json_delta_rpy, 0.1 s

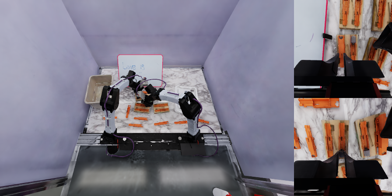R 284 44 41, 5 56 -83, 99 -11 -2, 19. L 415 88 56, 9 -69 -72, -99 -12 -1, 18. Camera -169 40 957, 49 0 -87, -1 -100 0

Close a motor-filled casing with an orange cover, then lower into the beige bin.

{"right": {"position": {"x": -0.2, "y": -1.4, "z": 0.0}, "grip": 0.00}, "left": {"position": {"x": 0.8, "y": 0.5, "z": 0.3}, "rotation": {"roll": 0.0, "pitch": -0.2, "yaw": 0.0}, "grip": 0.00}}
